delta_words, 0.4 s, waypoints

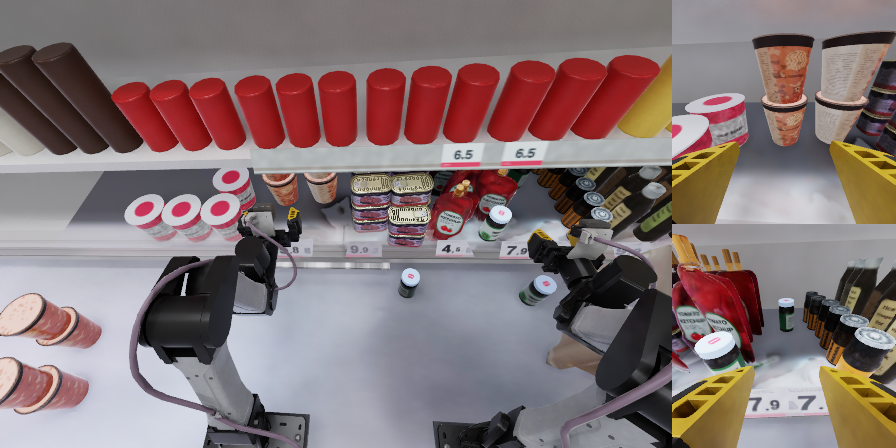R 446 599 355, 8 19 98, 100 1 -9, 63. L -214 597 456, 1 3 100, 100 1 -1, 93. Camera 700, -7 82 57, 100 8 0

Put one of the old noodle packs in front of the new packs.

R right 0 open 1 L left 3 down 3 near 91 tipnear 2 open 1
